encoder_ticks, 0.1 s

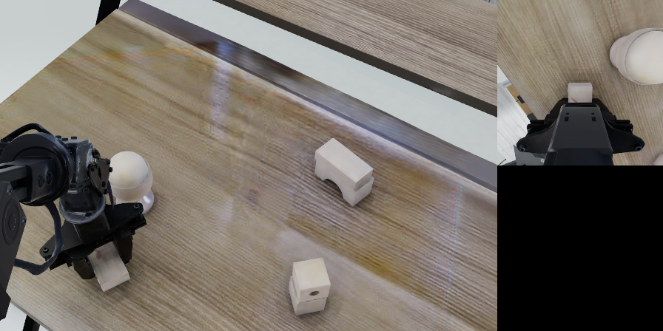R joints 33 0 45 2 43 -33, 191 123 33, 0 0 -100, 90 -44 0, 28. Camera 20 -168 593, 50 33 -80, 56 -83 0
2418,2053,2566,2065,2540,1672,28

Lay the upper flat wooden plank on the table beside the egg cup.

2416,2069,2573,2076,2519,1672,0
